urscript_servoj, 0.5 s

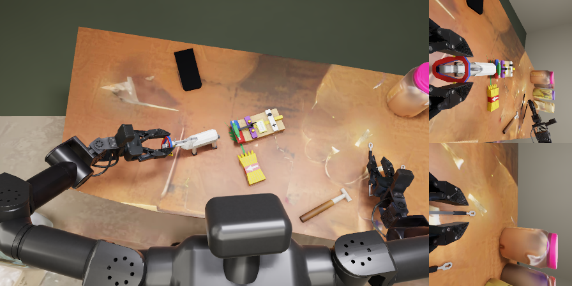R joints -72 -81 150 -92 -96 -56 -12, 370 -562 67, 86 -15 -50, -17 -99 0, 32. L joints -94 75 -135 -100 59 -22 -31, 410 199 166, 27 -83 -49, -95 -31 -1, 49. Camera 13 58 1315, 32 -1 -95, -1 -100 1
servoj([-1.2512, -1.4202, 2.6166, -1.6075, -1.6798, -0.9748, -0.2093]) # right
rq_move(175) # right
servoj([-1.6468, 1.3124, -2.3483, -1.7404, 1.0296, -0.3804, -0.5436]) # left
rq_move(135) # left

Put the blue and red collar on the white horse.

servoj([-1.6253, 1.2541, -2.3438, -1.7373, 1.0449, -0.3783, -0.4916]) # left
rq_move(239) # left
